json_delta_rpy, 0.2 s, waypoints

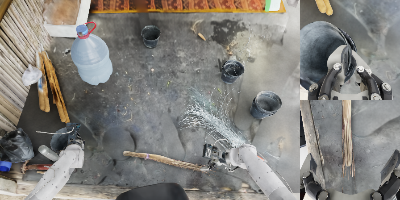R 361 -262 154, 13 74 -66, 96 -25 -10, 125. L 456 418 178, 65 22 -73, 8 -97 -22, 3. Camera 79 -3 1352, 47 2 -88, 2 -100 -1

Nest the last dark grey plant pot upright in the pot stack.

{"right": {"position": {"x": -0.1, "y": 0.1, "z": 0.3}, "rotation": {"roll": 0.0, "pitch": 0.1, "yaw": -0.1}, "grip": 1.00}, "left": {"position": {"x": -1.0, "y": 0.0, "z": -1.1}, "rotation": {"roll": 0.0, "pitch": 0.1, "yaw": 0.1}, "grip": 0.32}}
